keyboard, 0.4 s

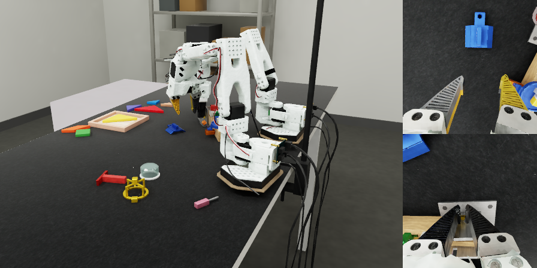R -1 313 1015, 0 100 -1, -16 1 99, 0. L -39 264 880, -16 96 25, 88 2 48, 35. Camera 340, 0 35 94, 100 0 0

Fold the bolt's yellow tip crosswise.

R> d2 r1 s4
